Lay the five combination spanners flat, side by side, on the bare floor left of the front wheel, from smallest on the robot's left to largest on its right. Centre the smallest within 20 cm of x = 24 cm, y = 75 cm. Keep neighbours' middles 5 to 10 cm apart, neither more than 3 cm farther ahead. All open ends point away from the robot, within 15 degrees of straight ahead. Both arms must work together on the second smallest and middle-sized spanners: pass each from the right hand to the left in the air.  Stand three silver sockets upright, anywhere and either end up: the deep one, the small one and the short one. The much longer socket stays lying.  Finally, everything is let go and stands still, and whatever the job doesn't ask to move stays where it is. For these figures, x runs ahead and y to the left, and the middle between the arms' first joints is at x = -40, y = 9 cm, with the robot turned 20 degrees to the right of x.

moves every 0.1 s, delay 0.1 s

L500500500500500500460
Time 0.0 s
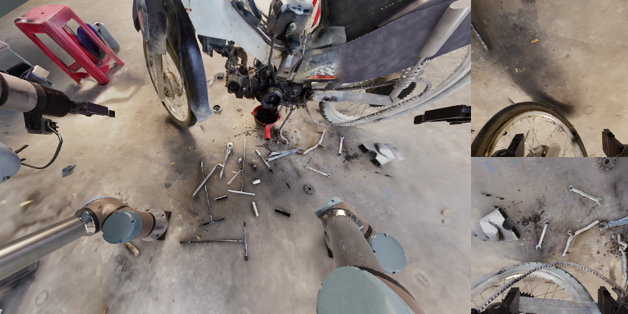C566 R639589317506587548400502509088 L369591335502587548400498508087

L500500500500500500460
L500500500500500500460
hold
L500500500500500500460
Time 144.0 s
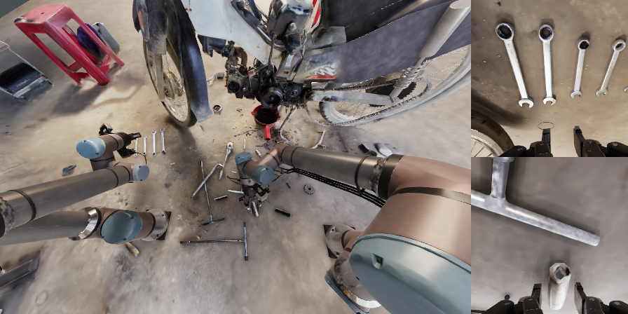C566 R514693256519571432596500528041 L338660359480571568404500472029

R501502499
hold
hold
hold
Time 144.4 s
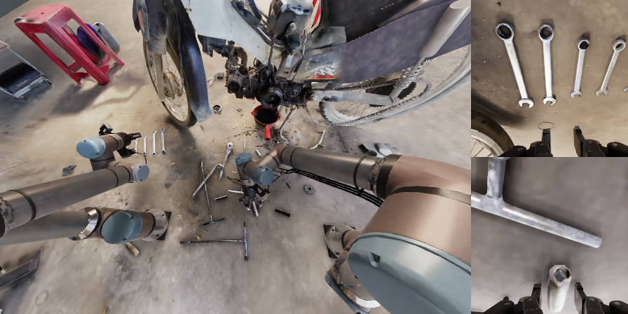C566 R514694256519571432596500528041 L338660359480571568404500472029

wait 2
R500499500500500500460
R500499500500500500460
R499499500500500500460
hold
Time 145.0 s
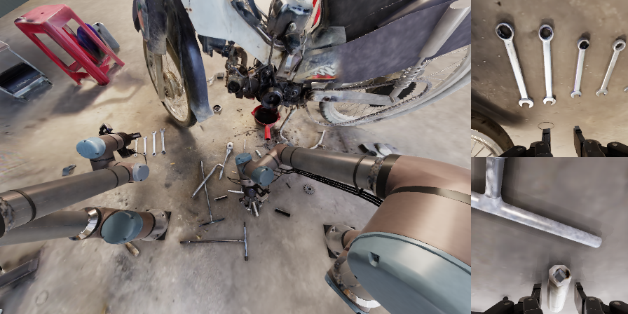C566 R514694256520571432596500528032 L338660359480571568404500472029

R499493501500500500468
R499486501500500500477
R500468500499495504477
R500452500498491508477
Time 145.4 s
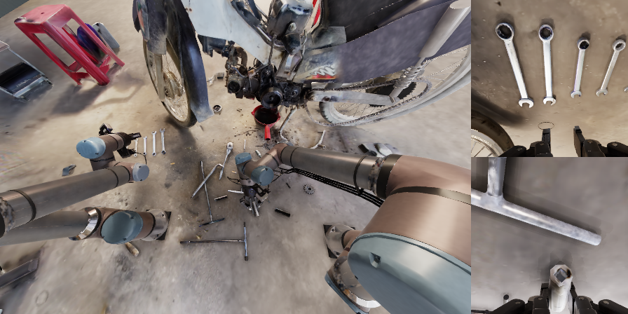C566 R514692256520570432596500528024 L338660359480571568404500472029

R500457500494476523490
R500467500491462536490
R500480500488451548490
R500490500486443555490
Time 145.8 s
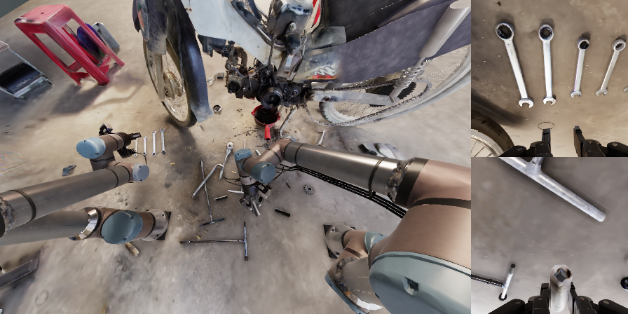C566 R514682256520570432586521547024 L338660359480571568404500472029

R500495500484439559490
R499498500484438561490
R499499500483436562490
R499499500483435563490
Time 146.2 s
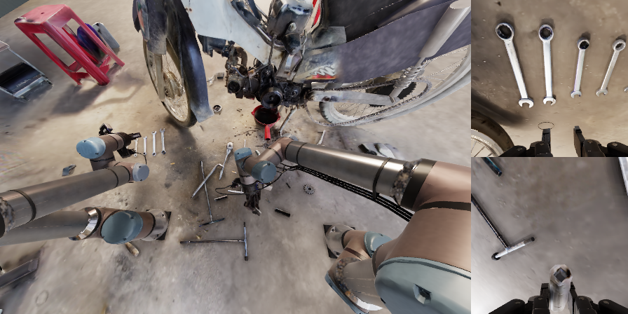C566 R514681256520571432543556571024 L338660359480571568404500472029

R500499501483434564490
R500499501483433565490
R500500501482432566490
R500500501482431567490
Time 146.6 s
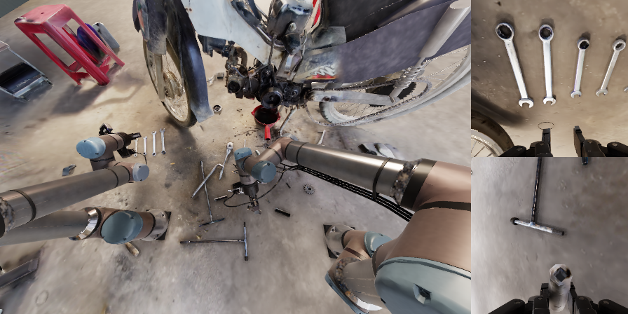C566 R514681256520571432476571566024 L338660359480571568404500472029

R500500500482430568490
R499500500481429569490
R499500500481428570490
R499500500481427571490
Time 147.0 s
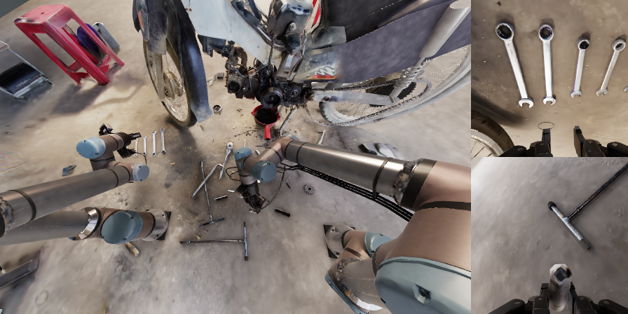C566 R514681256520571432415547524024 L338660359480571568404500472029

R500500500484441557490
R500500500488455543490
R500501500492469530490
R500501500495483517490
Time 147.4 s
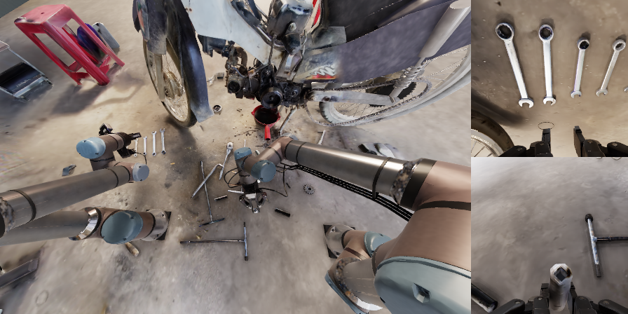C566 R514681256520571432402511483024 L338660359480571568404500472029

R500501500498491508490
R500501500499496504490
hold
R500507500
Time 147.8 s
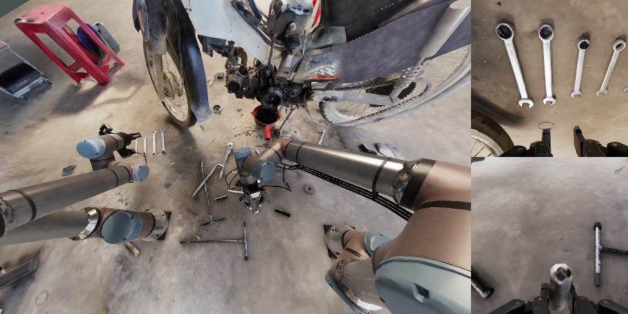C566 R514681256520571432404500472024 L338660359480571568404500472029

R500520500
R500526499
R501523499
R501516499
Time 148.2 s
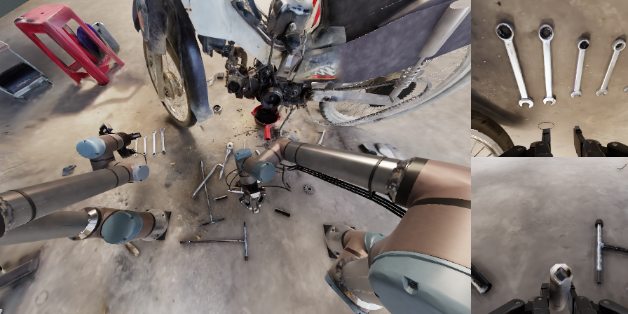C566 R514684256520571432404499471024 L338660359480571568404500472029

R501509499
R500505499
R500502500
R500501500
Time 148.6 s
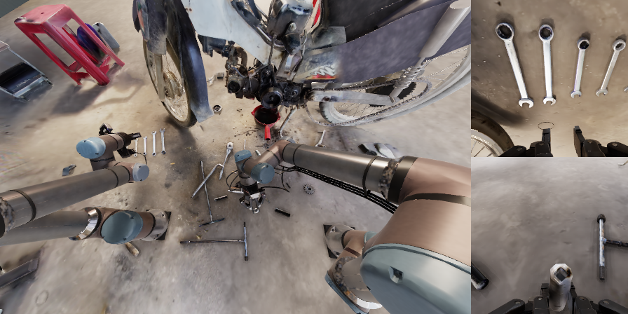C566 R514687256520571432404499471024 L338660359480571568404500472029

hold
hold
hold
hold
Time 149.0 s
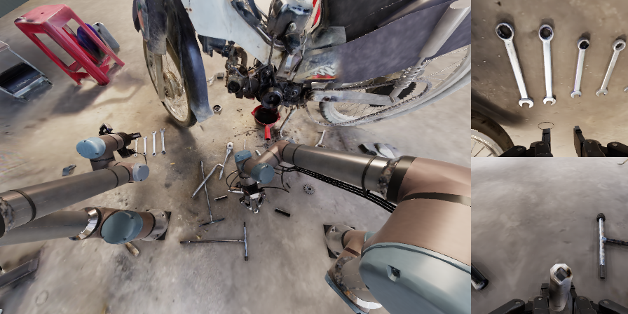C566 R514687256520571432404500472024 L338660359480571568404500472029

R500499500500500500517
R500499500500500500517
R500499500500500500517
R500499500500500500517
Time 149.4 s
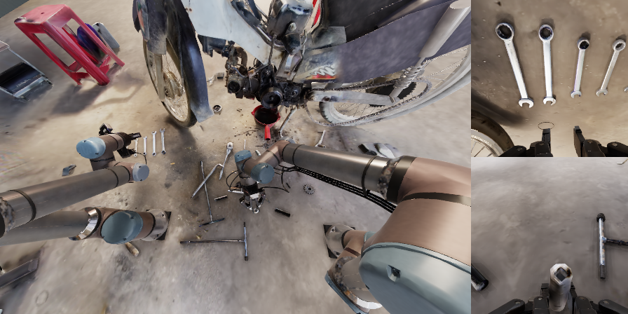C566 R514687256520571432404500472024 L338660359480571568404500472029

R497490509500500500517
R495482518
R492468535500496500500
R491458548500492500500
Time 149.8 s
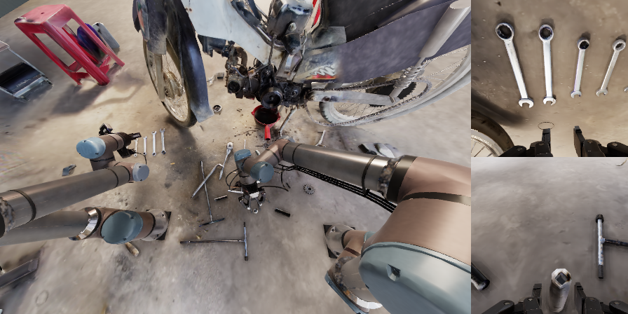C566 R513685258520570432404500472040 L338660359480571568404500472029

R492458552500488500500
R494461552500485500500
R496473539500488500500
R498483526500491500500
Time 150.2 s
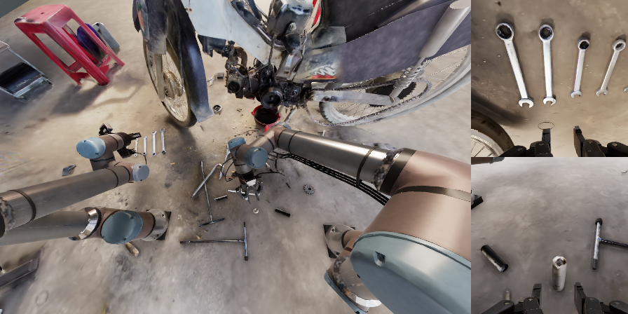C566 R511676269526571434407500464040 L338660359480571568404500472029

R499491515500495500500
R500496507
R500499504
hold
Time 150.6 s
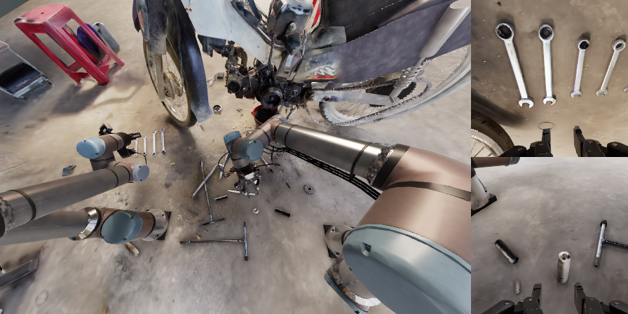C566 R511672273529571436409500459040 L338660359480571568404500472029

hold
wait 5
R501502500500497501500
R504506501502490502500
R509513505503478504500
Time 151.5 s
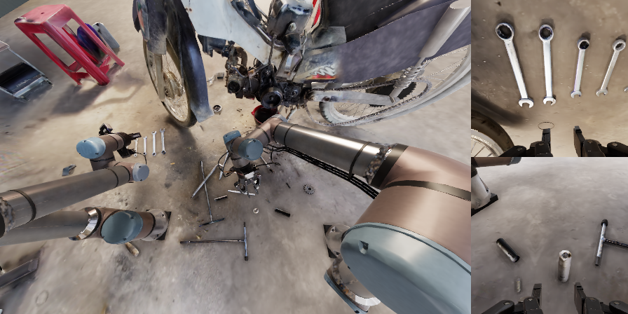C566 R511672274530571436409500458040 L338660359480571568404500472029

R513520509504464505500
R515525516505450506500
R514527524505439505500
R510526531504430504500
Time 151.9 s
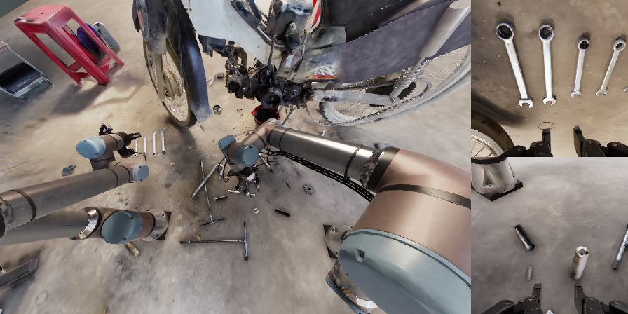C566 R514677276542574448423498436040 L338660359480571568404500472029

R503522537503426501500
R495516540502425497500
R488509540501429494500
R483503537501436492500
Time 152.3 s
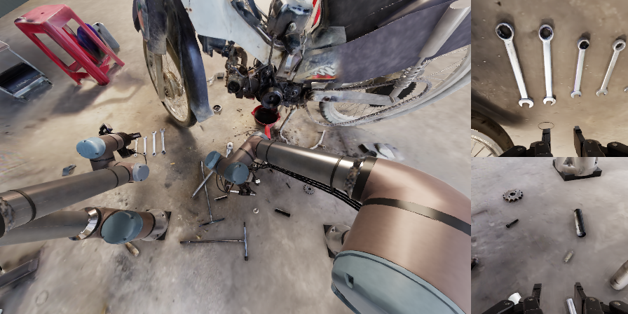C566 R515683286563576487480500402040 L338660359480571568404500472029

R481499531500446491500
R483497523500460492500
R487497514500474494500
R492498508500485496500
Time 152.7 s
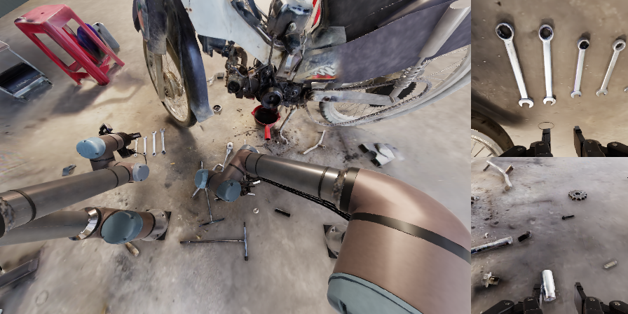C566 R511683293568572516522500403040 L338660359480571568404500472029

R495499504500492498500
R497500502500496499500
hold
hold
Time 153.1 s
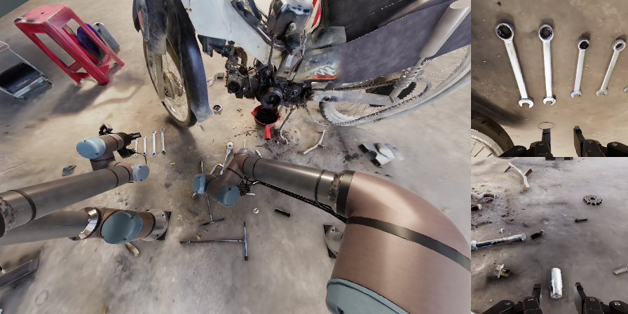C566 R510683294568571520529500404040 L338660359480571568404500472029

hold
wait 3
R511512503
R530533509500499500500
R542543511500498500500
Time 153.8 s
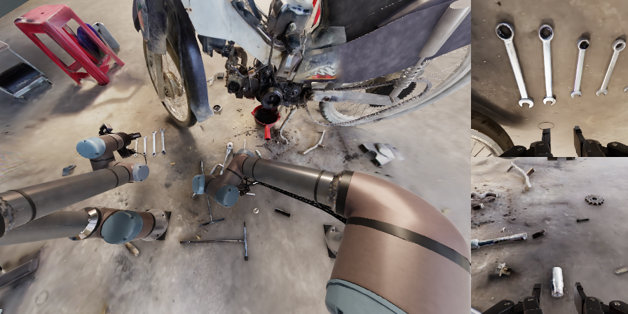C566 R510684294568571521529500404040 L338660359480571568404500472029

R537537510
R528526507
R517514504
R509507502
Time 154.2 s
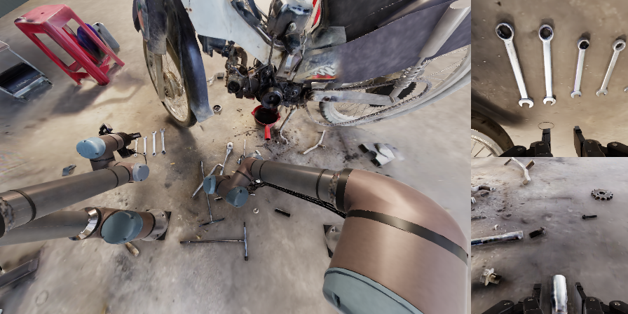C566 R518692297567571522531500405040 L338660359480571568404500472029

R505503501
R502501501
hold
hold
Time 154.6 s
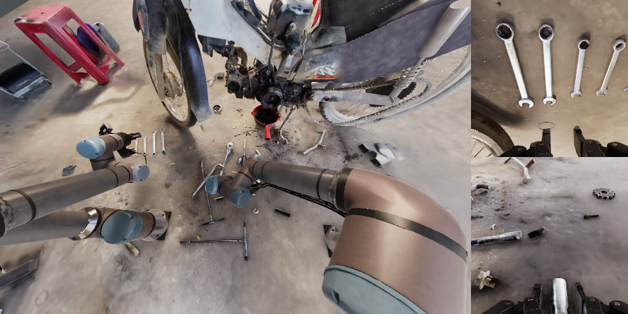C566 R519694297567571522531500405040 L338660359480571568404500472029

hold
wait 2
R500499500500500500460
R499499500500500500460
R499499500500500500460
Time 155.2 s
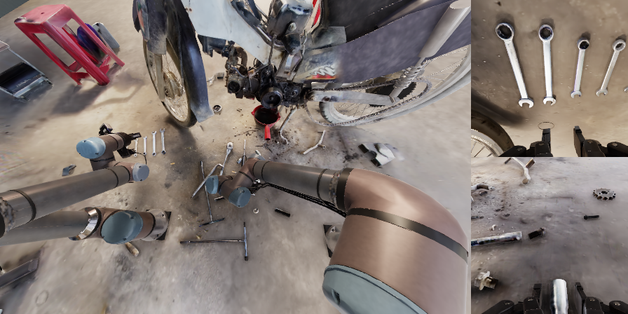C566 R520694297567571522531500405040 L338660359480571568404500472029

hold
R500493500500500500468
R500486500500500500479
R500472500504504501480
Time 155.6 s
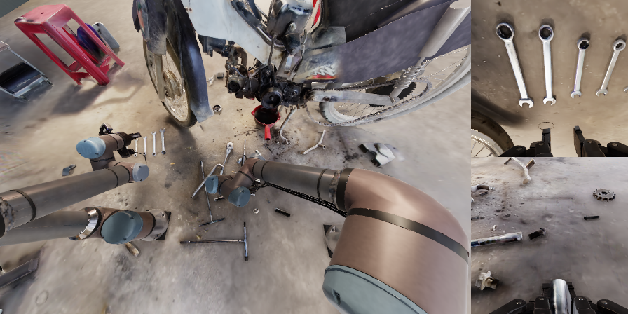C566 R519693297567571522531500405021 L338660359480571568404500472029

R500460500508508503480
R500466499523523507490
R500474499536537511490
R500485499547549514490
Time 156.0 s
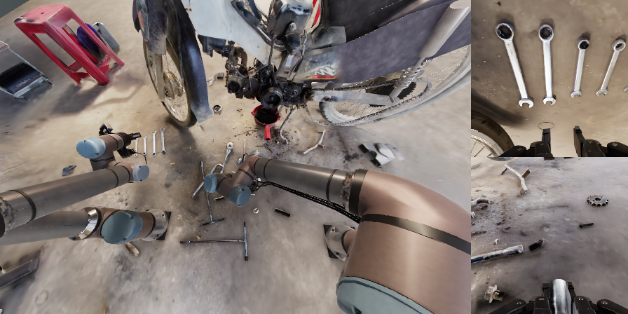C566 R519685297567571522523508403021 L338660359480571568404500472029

R500493499554557516490
R500497499558561518490
R500499500560563518490
R501500500561564519490
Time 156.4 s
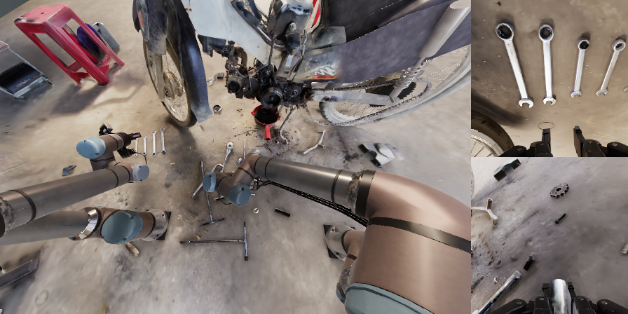C566 R519683297567571522478547415021 L338660359480571568404500472029

R501500500562565519490
R501500500563566519490
R501501500564567519490
R501501500564567519490
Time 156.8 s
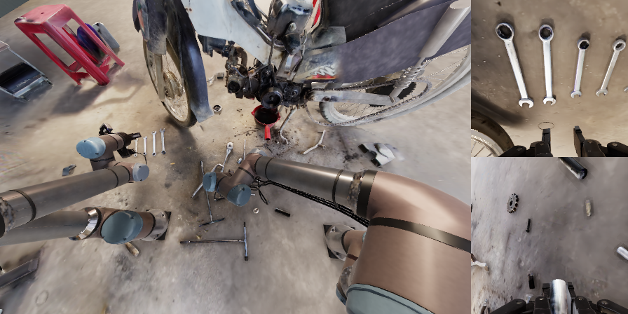C566 R519682297567571522434571475021 L338660359480571568404500472029

R501501500565568520490
R501501500566569520490
R501501499567570520490
R501501499568571521490
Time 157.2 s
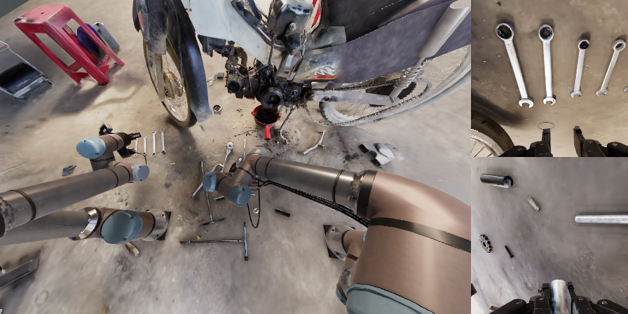C566 R519682297567571522427559535021 L338660359480571568404500472029

R501501499569572521490
R501501500555557517490
R501501500541543512490
R501501500528529508490
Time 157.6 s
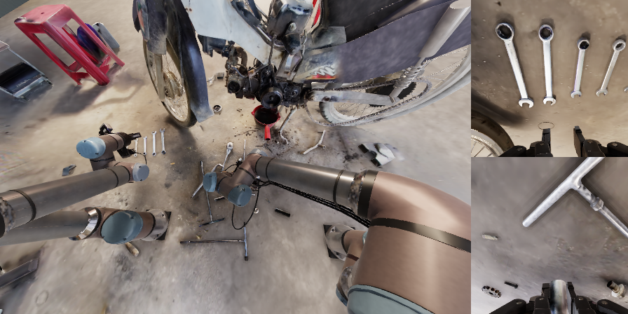C566 R519682297567571522452519585021 L338660359480571568404500472029

R501501500515516505490
R501501500508508502490
R500501499503504501490
R500501499
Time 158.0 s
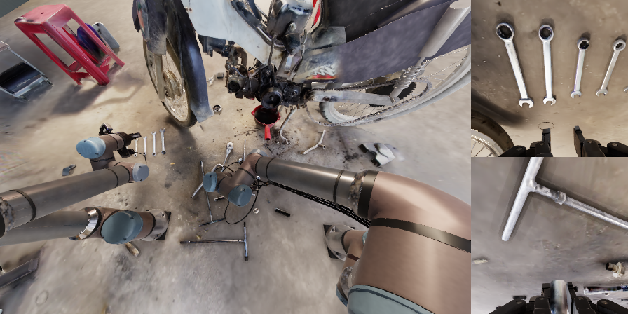C566 R519682297567571522468501595021 L338660359480571568404500472029

R500510500
R500527500
R500536500
R501533499
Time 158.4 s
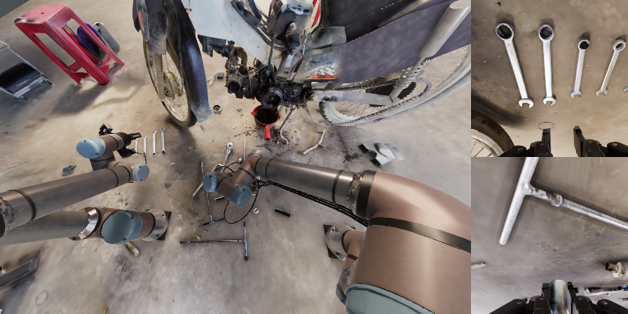C566 R519684297567571522469499595021 L338660359480571568404500472029

R501524499
R501515499
R501509499
R501505500
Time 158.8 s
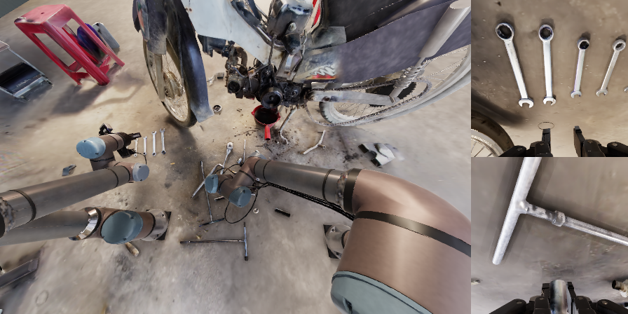C566 R519690297567571522470499595021 L338660359480571568404500472029

R501503500
hold
hold
hold
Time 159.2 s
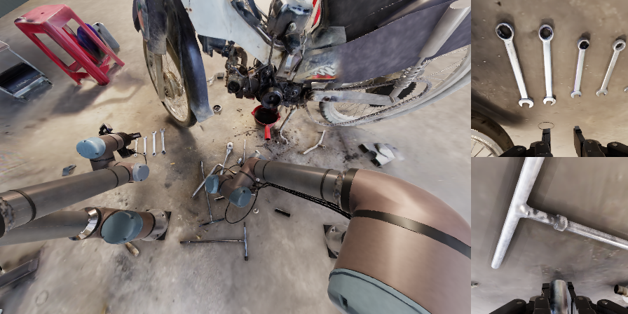C566 R520692297567571522469500595021 L338660359480571568404500472029

hold
hold
R500499500501500500520
R500498500501500500520
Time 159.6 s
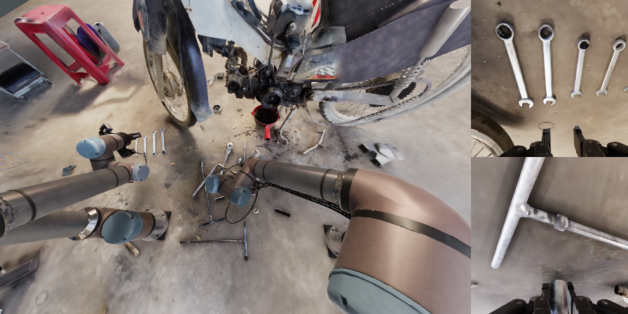C566 R520692297567571522469501595021 L338660359480571568404500472029

R499498500501500500520
R499498500501500500520
R490489497500499500519
R480479495
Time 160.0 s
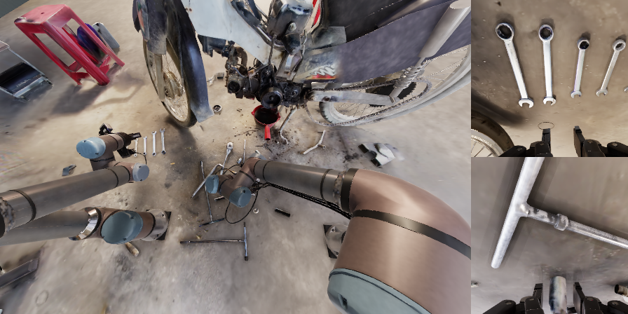C566 R520692297568570522469500595040 L338660359480571568404500472029

R468465507500493500500
R458455519500488501500
R459454530500484501500
R463457537500481500500
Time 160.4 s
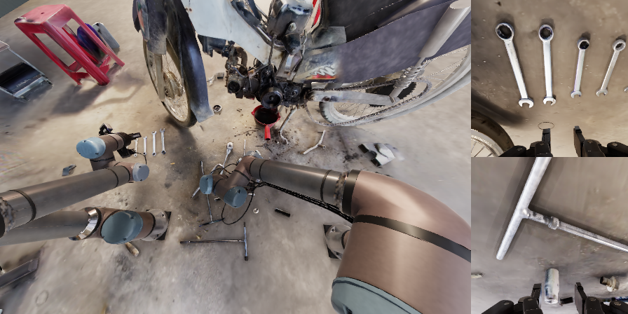C566 R512683299566571526463500593041 L338660359480571568404500472029

R473468530500485500500
R483479521500490500500
R490488512500494500500
R495494506
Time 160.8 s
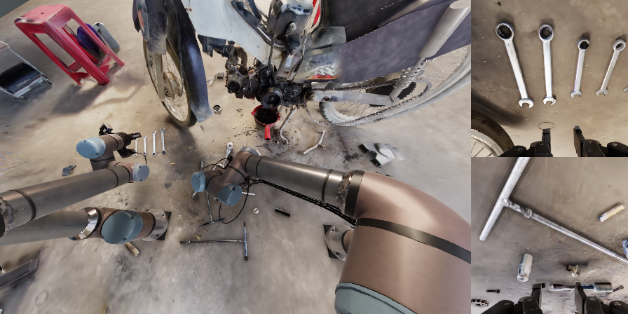C566 R506676305563570533453500588041 L338660359480571568404500472029

R497497503
R498499502
hold
hold
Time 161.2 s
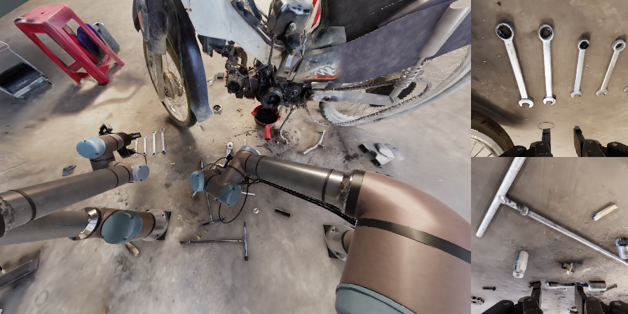C566 R505675306562570534451500587041 L338660359480571568404500472029

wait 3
R499502502499499500500
R494506509499495501500
R487511520498489502500
R480516531498482502500
